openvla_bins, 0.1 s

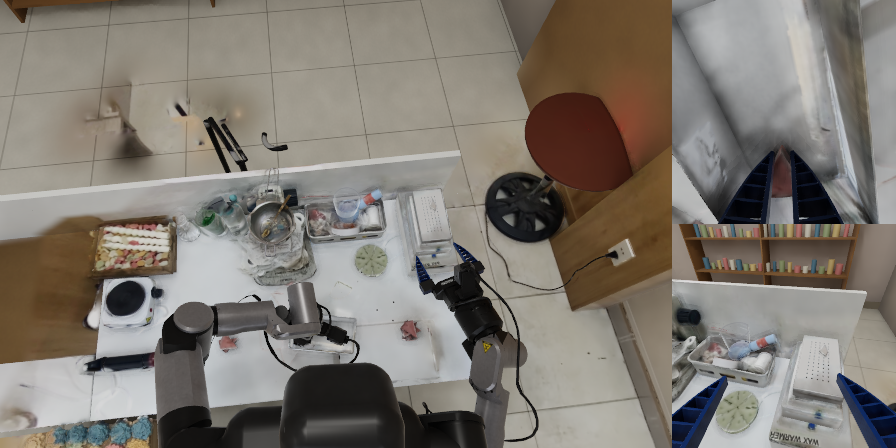R 262 80 1150, -34 -73 59, 94 -32 14, 102. L -79 311 1311, 0 39 92, -33 87 -37, 15. Camera 1347, 0 -39 -92

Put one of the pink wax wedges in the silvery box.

128 128 128 128 128 128 255 127 125 121 128 128 128 69
